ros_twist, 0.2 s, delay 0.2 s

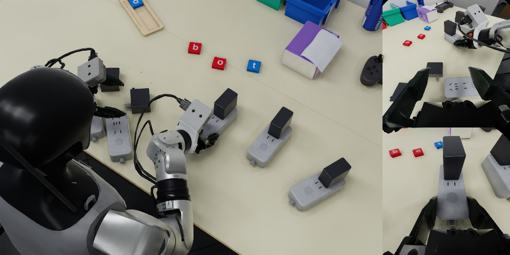R 359 -49 20, 81 -11 -57, -13 -99 1, 50. L 279 132 98, 56 -65 -50, -75 -66 1, 77. Camera -134 -335 966, 43 29 -85, 56 -83 0

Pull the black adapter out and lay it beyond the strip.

right_twist: {linear: {x: -0.107, y: 0.037, z: 0.001}, angular: {x: 0.00, y: 0.03, z: 0.59}}
right_gripper: {position: 0.039}
left_twist: {linear: {x: -0.051, y: -0.024, z: -0.002}, angular: {x: -0.22, y: -0.18, z: 0.00}}
left_gripper: {position: 0.078}
